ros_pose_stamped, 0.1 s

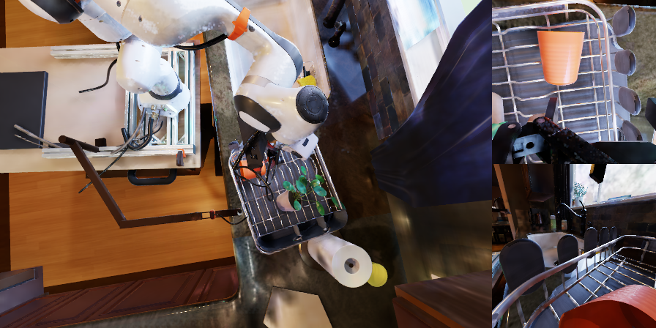R 365 -282 213, -18 -2 -98, -18 98 2, 88. Camera 307 -440 965, 0 14 -99, 100 -2 -1
pose: {position: {x: 0.3653, y: -0.2819, z: 0.2133}, orientation: {x: 0.092, y: -0.992, z: 0.000, w: 0.090}}
gripper: {position: 0.0879}

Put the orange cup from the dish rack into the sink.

pose: {position: {x: 0.3720, y: -0.3228, z: 0.1767}, orientation: {x: 0.110, y: -0.988, z: 0.010, w: 0.107}}
